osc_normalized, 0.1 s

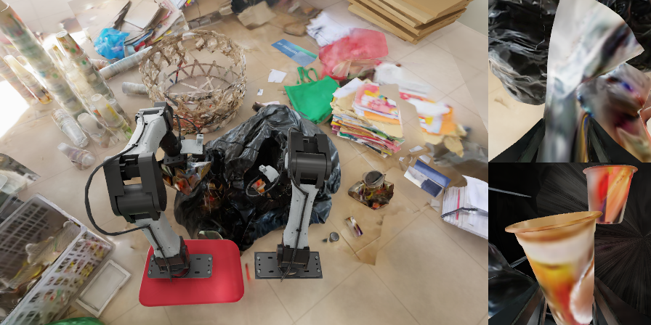R 295 -144 131, -3 33 -94, 63 -72 -28, 40. L 331 178 340, 1 -17 -99, -100 -9 1, 36. Camera -110 -32 1089, 51 0 -86, -1 -100 0

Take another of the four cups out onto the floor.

[-0.040, -0.093, 0.097, -0.010, -0.020, -0.045, 0.27, 0.000, 0.000, 0.000, 0.000, 0.000, 0.000, 0.41]
